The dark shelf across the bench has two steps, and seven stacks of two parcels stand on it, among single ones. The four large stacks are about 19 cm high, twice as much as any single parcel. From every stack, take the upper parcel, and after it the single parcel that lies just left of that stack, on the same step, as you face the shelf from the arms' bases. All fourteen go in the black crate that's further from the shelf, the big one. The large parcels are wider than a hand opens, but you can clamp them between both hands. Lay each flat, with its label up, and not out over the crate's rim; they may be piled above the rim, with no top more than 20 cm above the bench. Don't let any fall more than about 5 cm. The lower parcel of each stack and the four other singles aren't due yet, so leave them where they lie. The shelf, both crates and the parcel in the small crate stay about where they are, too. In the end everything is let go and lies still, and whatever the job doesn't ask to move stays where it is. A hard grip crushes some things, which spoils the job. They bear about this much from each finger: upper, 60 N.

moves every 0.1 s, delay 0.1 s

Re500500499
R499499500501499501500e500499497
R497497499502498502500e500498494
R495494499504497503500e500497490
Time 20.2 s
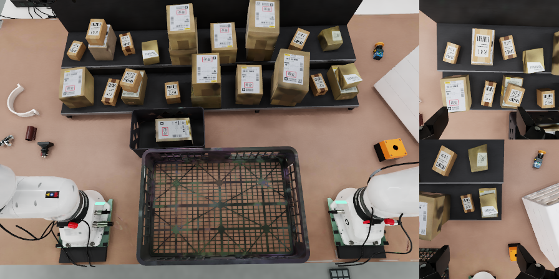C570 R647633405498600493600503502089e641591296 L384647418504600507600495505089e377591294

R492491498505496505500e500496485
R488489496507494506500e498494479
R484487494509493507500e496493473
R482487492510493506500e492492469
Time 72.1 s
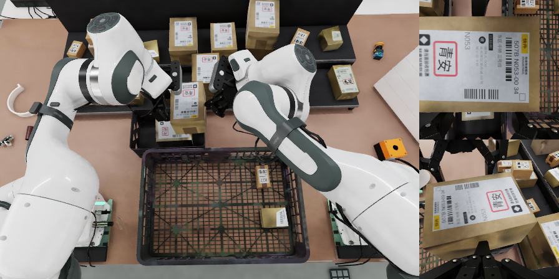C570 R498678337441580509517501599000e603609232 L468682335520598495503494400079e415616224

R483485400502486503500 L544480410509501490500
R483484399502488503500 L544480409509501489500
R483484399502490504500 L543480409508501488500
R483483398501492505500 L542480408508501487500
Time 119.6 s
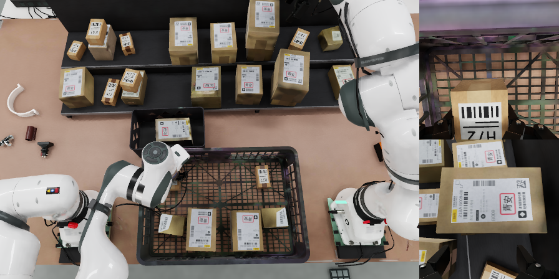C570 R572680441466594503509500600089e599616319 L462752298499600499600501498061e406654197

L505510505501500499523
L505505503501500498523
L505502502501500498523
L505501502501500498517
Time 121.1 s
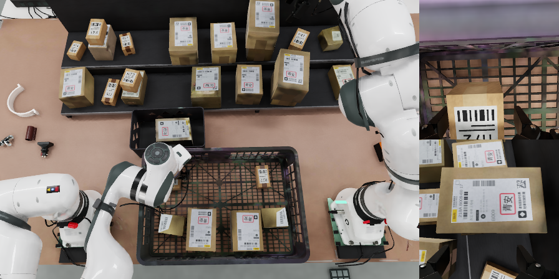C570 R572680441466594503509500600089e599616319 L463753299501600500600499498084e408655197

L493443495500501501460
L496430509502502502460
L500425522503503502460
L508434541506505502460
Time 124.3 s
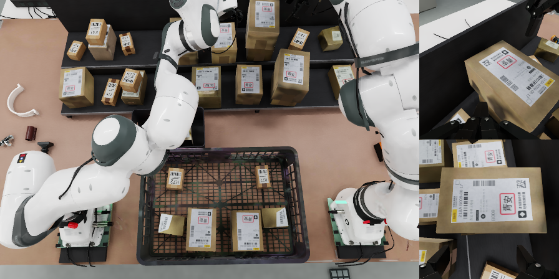C570 R572680441466594503509500600089e599616319 L530681444556566551568499427000e451649299

L511491501504501498500
L508489500503500499500
L505486500503500499500
L504485501503499499500
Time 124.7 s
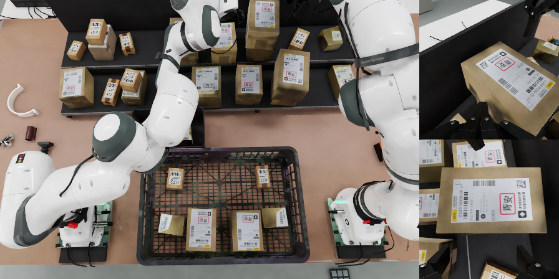C570 R572680441466594503509500600089e599616319 L531682444557565551567499426000e450650301

L504485501503499499500
L503487500
L502491500
L500495500
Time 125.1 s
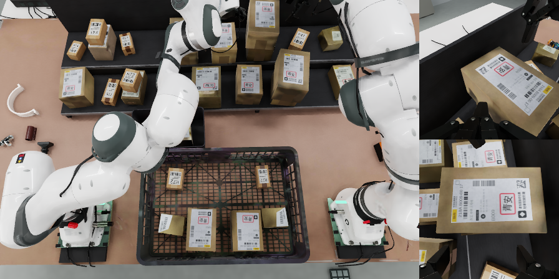C570 R572680441466594503509500600089e599616319 L532679444558563552567500426000e450650301

hold
hold
L500502499
L499502499
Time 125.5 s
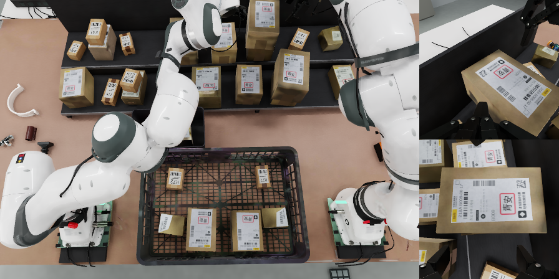C570 R572680441466594503509500600089e599616319 L533678444558563552567500426000e450650301

L499502500
hold
hold
hold
hold
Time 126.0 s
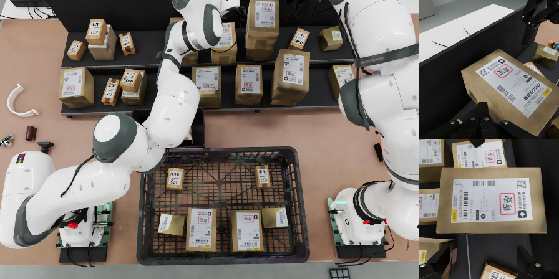C570 R572680441466594503509500600089e599616319 L533679444557563553568500426000e450651301

hold
R497511502 L500510500
R493522503 L502520500501500500500
R492535503501500500500 L502533499
R491545504 L502543499
R492542504 L501540498
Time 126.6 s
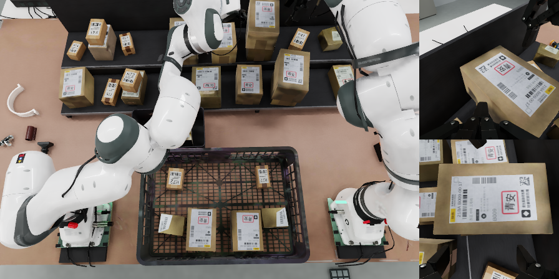C570 R571687441467594503510500599089e598617319 L533685444557562553569499428000e451653301

R494535504 L499533498
R491520506502499503500 L502518499
R489509507502499504500 L507507499
R484501507502499504500 L511499496
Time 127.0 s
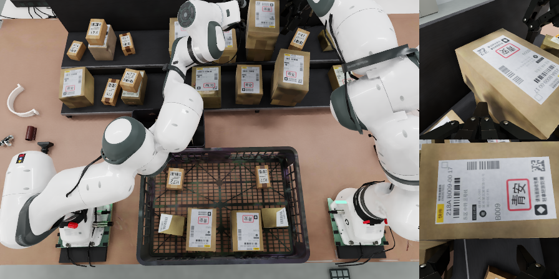C570 R570695441469595503511501599089e595619319 L533694445556563554570500428000e452657301

R480499507502499505500 L515496494499503500500
R475497506502499505500 L519495491499504499500
R471495505502499506500 L522494488498505499500
R467493505502499506500 L526494486498505498500
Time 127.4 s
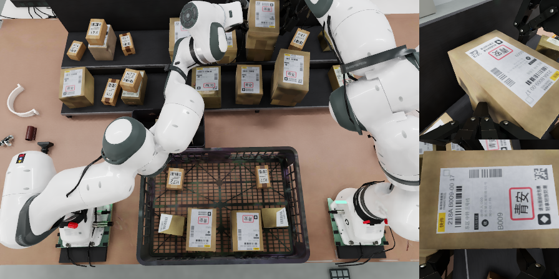C570 R567695440468595503510500599089e595619318 L536693443557562554568500427000e452658300

R460491504501499508500 L532493481497507498500
R460482502501499507500 L532484480497507497500
R461473500500499507500 L533475479496507497500
R463463498500499507500 L532466479496507497500
R465455494499499507500 L533460477496508497500
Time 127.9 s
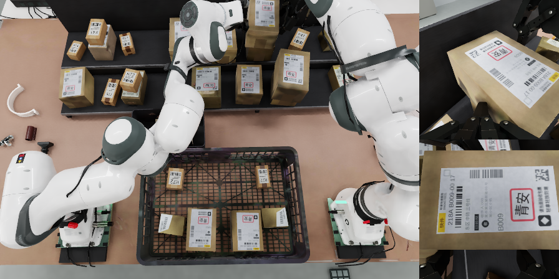C570 R567693441468595504510500599089e595619318 L536690444557562554569500428000e452657301

R466456494499499507500 L533462476496508498500
R466461494499498507500 L533467476495508498500
R465470495499498507500 L532477477495508498500
R464479496499498506500 L531485477495508498500
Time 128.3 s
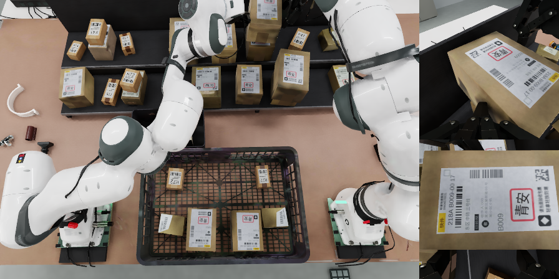C570 R568685440467594503510500599089e597617318 L537682443557562554569500427000e451655301

R464484496499498506500 L531490478496508498500
R464486496499498506500 L531492478496508498500
R464486497499498506500 L531492478496508498500
R464486496499498506500 L531492478496508498500
R464486497499498506500 L531492478496508498500
R464486497499498506500 L531492478496508498500
R460487490500498508500 L529493468495511500500
R456487483501498509500 L527494457495514502500
R451487470502498510500 L521494443494516503500
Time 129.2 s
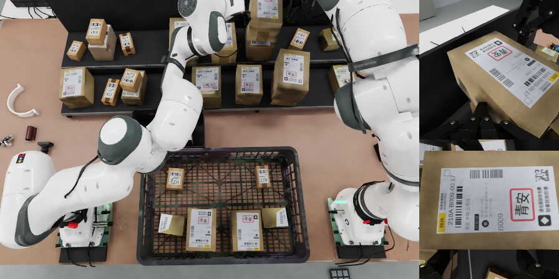C570 R567684440467594503510500599089e597616316 L536682443557563553568500426000e452653299

R446485458502498510500 L516493431493517503500
R440484444502498511500 L510493417492517503500
R436484434502498512500 L506494406491518503500
R434486426501498513500 L504496399490519503500
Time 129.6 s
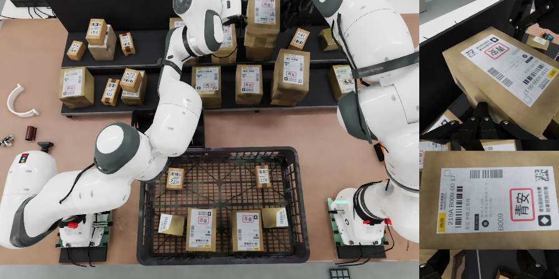C570 R563684430467594505510498599089e596610306 L532681432557567547563502422000e453648290

R433487422500498514500 L502498396489520503500
R433487421499498515500 L502500395489520504500
R434487422499498515500 L502501396489520504500
R435486424499497515500 L503502397489520504500
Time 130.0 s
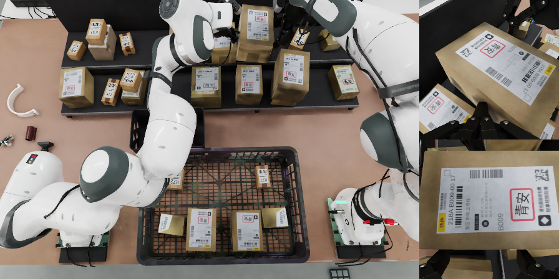C570 R554684410464593505509498600089e601600290 L523679413555574539556502417000e452639273

R436486428499497515500 L503504398489520503500
R444486445498498514500e548478483 L511505418491518501500
R445487447499498512500e532485479 L510507419491518502500
R452485463499498511500 L517508436492516501500
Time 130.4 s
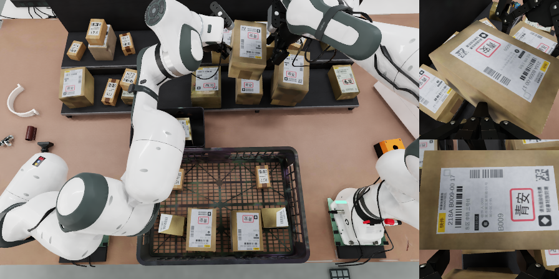C570 R547684393459591504508499600089e611593280 L516678395554578531550501413000e448632259

R450484457502498510500 L513508430492517502500
R446482448502498510500 L508508423492518504500
R441481437502498511500 L502508414491519505500
R439480431503497509500 L499508408491519506500e466472459
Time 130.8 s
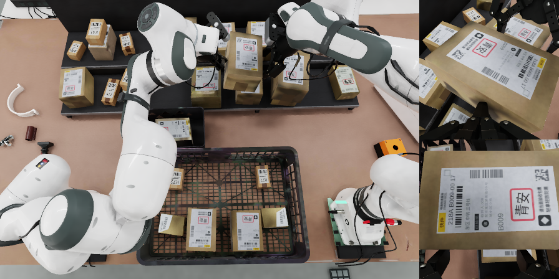C570 R542686380455589501507502600089e614592271 L511678383552582526544501410000e444629249

R440478428504497508500 L498510406491519506500
R441478426504498508500 L497512407493519507500
R442477425503499509500 L496514409494519508500
R443477425503499510500 L495514410494518509500
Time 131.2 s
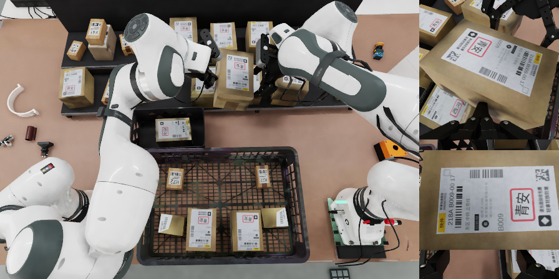C570 R533686361453588502506501600089e612595255 L503678363546587519536502407000e435626236

R443476426502499510500 L494514412494518509500
R444475427502498510500 L493514413494518509500
R444474428502499511500e508527440 L492514415495517510500
R443474429502499511500e510528443 L491514417496517510500
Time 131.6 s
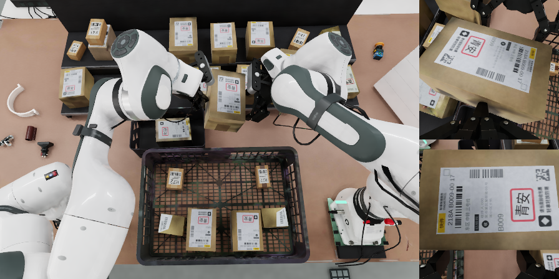C570 R525687341451587502504500600089e614600238 L495678343541590511526500404000e425625223

R444473429502499512500 L490514418497516511500
R443474429502499511500 L489515419498515511500
R442475429502500511500 L487515420498514511500
R442476430503500512500 L486517422498513511500
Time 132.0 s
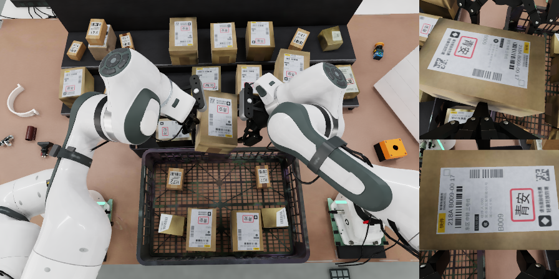C570 R518688321448586501503501600089e619606225 L488677323534594505515500401000e413628212

R442477431503500512500 L485518424499511511500
R444482434503500513500 L485524427500511511500
R444488436503500513500 L485529430500510511500
R447499444502500513500 L489542440502509510500
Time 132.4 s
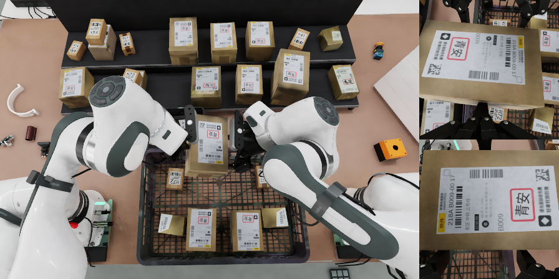C570 R510691302446584500501501600089e625611217 L480680303526596501506499400000e401635202

R449508451502500512500 L493552450503508509500
R452517466500500511500e484517488 L501560463502506506500
R455523478499500511500 L507565473501505503500
R459519490500500510500 L513560485501503500500
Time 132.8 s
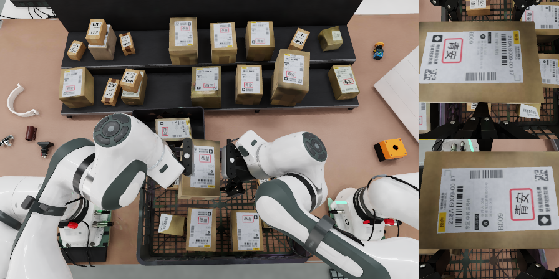C570 R505703288444583499500502600089e625615213 L475692290520598499500500400000e391642196

R460514499501500510500 L515554494502503499500
R460505502501500510500 L515545497502503499500
R459500502501500510500 L515540497501504499500e503504499
R459495501501499510500 L515534496501505499500e504501500
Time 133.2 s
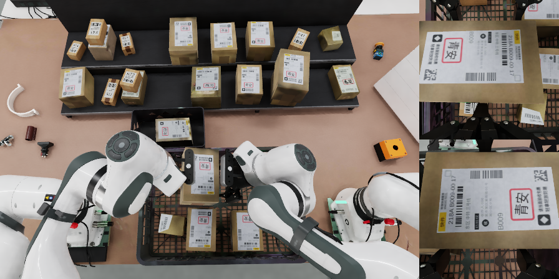C570 R505715288444583498501502600089e620618212 L475705289520598500501500400000e389646194

R458492500501499510500 L515531495501506499500
R457485499501499511500 L515524493500506499500
R457480498501499511500 L515518493500506500500
R457476498502499510500 L515513492500506500500
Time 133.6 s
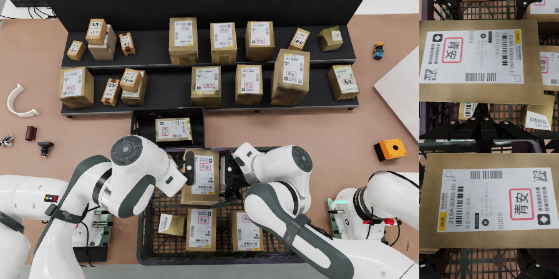C570 R505720289444583498501503600089e618619212 L475710290520598501501501400000e389647194

R458474497502499510500 L516511492500506499500
R458474497502499510500 L516511492500506499500
R458474497501499510500 L516511491499506499500
R458474497501499510500 L516511491499505499500
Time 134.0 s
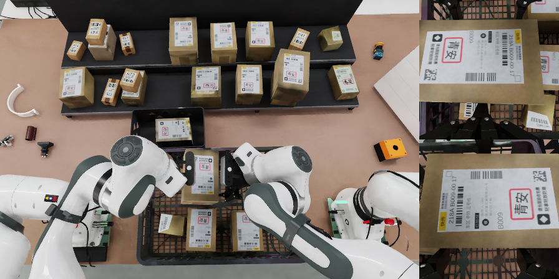C570 R505720289444583499501502600089e617619212 L475710290520598501501501400000e389647194

R458474497501499510500 L516511491499505499500
R458477496503499510500 L518514490497507502500
R457479496505499510500 L519518488495509504500
R454480497505499510500 L518524487495509503500
R450480499505499510500 L517528487495508502500
R451484500504499510500 L518529487495507500500
R450487501504499510500 L519530487495507499500
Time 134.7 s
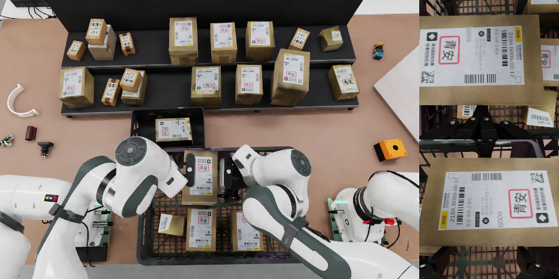C570 R504721288444583501501500600089e616620212 L473714290517599500498500400000e389648194

R452496502504499510500 L521534487496506498500
R453504502504499510500 L523537487496506498500
R456514503503499509500 L523541487496506498500
R459520503503499508500 L522543488496506498500
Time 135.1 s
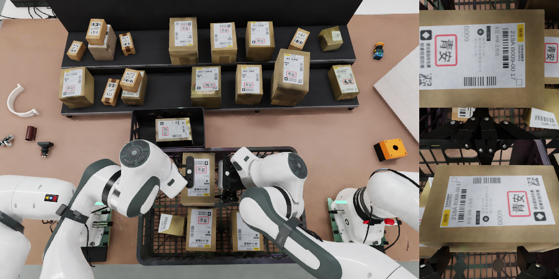C570 R503727288442582501501499600089e613623211 L472724290515599499499499400000e391649193

R460521503503499507500 L521541488496506498500
R462520503502499507500 L520539488496506498500
R462516503502499507500 L519534487496506498500
R463512502501499507500 L519529486496506498500
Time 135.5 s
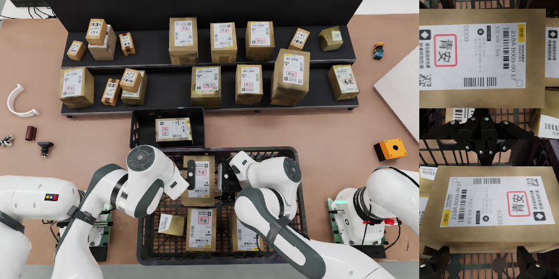C570 R503737289443582502502498600089e608628210 L472734290515599499498499400000e392651193

R463509501501498507500 L519526485496506497500
R463509501500498507500 L519525484495506497500
R464509500500498507500 L519524483495506497500
R464509500500498507500 L518523483495506498500
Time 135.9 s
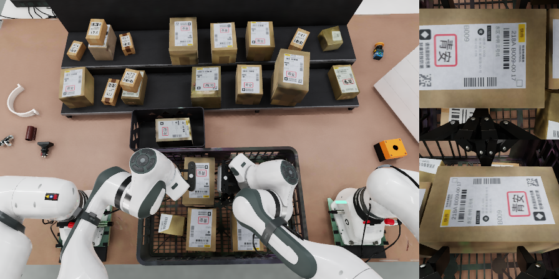C570 R503743289443582502502498600089e605631209 L472739290515599499498499400000e394653193

R464504501500498507500 L519518483495506498500
R465499501500498507500 L519514483495506498500
R464496500500498507500 L518513483495506499500
R464496500500498507500 L518513483495506499500
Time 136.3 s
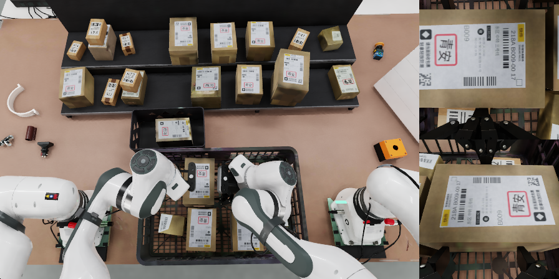C570 R503745289443582503502498600089e604633208 L472741290516599499498499400000e394653193

R464496500500498507500 L518513483495506499500
R464496500500498507500 L518512483495506499500
R464496500500498507500 L518512483495506499500
R464496500500498507500 L518512483495506499500
R470499500500498506500 L511515484496505500500
R476503501500498505500 L504517485496505502500
R485503501500498504500 L495517486496505503500
R494503501500499503500 L487517486496505505500
R499499499499498503500 L482514486496505505500
R503494497498498503500 L477511486496505506500
R506486495498498503500 L476502485496505506500
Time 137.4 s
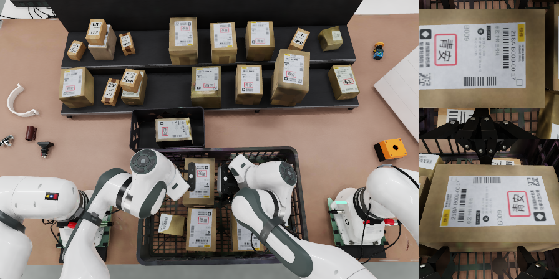C570 R503744289443582502502498600089e605633208 L472741290516599499499499400000e393652193

R508479493499498503500 L474493485496505506500
R508464495499498502460 L476478488496505507540
R508453496498498500460 L477466491496505507540
R510447509497499499460 L483463508496504507540
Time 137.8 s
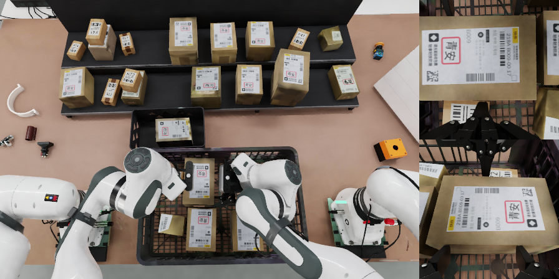C570 R503735289441581503500496600070e609629208 L471732290518598499497500400014e391650193

R511446521496499499460 L488466523496503506540
R514459544495499498460 L494478545496502506540
R516470562495499497460 L501488563496503505540
R516483574495499496470 L506495575495504505528
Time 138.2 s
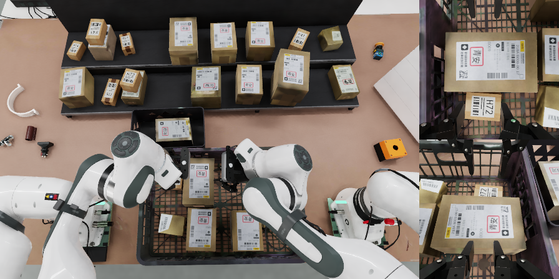C570 R506718300442581504501496600014e611622213 L471718302521598501500502400064e399646197

R514491581496498496486 L509498581495504505515
R511494582497497496494 L511498581494504504500
R507492582497497497500 L513499578494505503500e574454580
R505489581497496498500e455484564 L515500575494506502500
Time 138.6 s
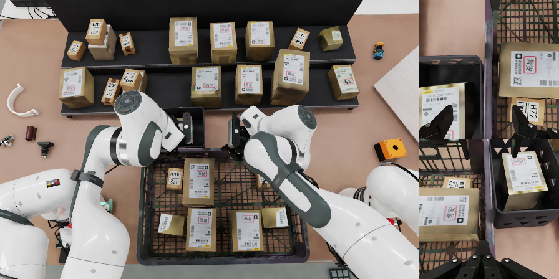C570 R513716325447584503502498600000e600617225 L474713330523597503503502400079e423639212

R505488580498496498500 L516500573494506502500
R505489579498496498500 L518500572494506501500
R504490579498495498500 L520499573495506501500
R504491580498495498500 L521498574495507500500
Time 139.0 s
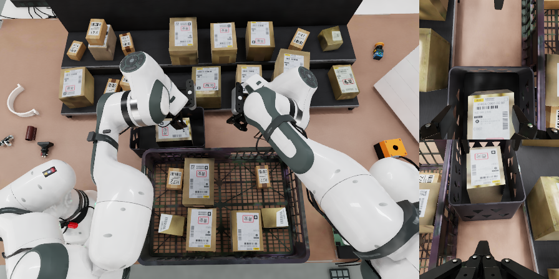C570 R518712350450586503502498600000e588615242 L478709355526596504506502400079e438632234

R505491582498495498500 L522497575495507500500
R506490584498495498500 L523496575495507499500
R508490586498495498500 L524495574496507499500
R507490586498495497500 L525493574496507498500
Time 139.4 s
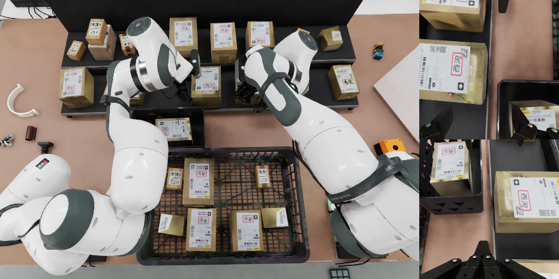C570 R523710375452588501501499600000e580615262 L483706381529596505507503400079e446630258

R507490585499496497500 L527492573495507497500
R507491585499496496500e491520580 L526491575495507497500
R508494585500496495500e494526581 L526489578495506496500
R508497586499496495500 L526487579495505495500
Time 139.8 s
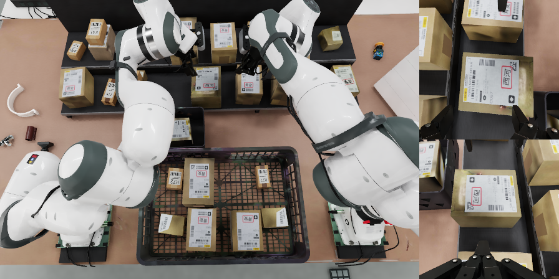C570 R527704400453588501500499600000e578619284 L487703406531595505506503400079e447632283

R509498587499496494500 L527486580496504495500
R510501586499497493500 L527488576496504495500
R510503584498497492500 L527490572497503496500
R507505573498497493500 L523503559498503498500
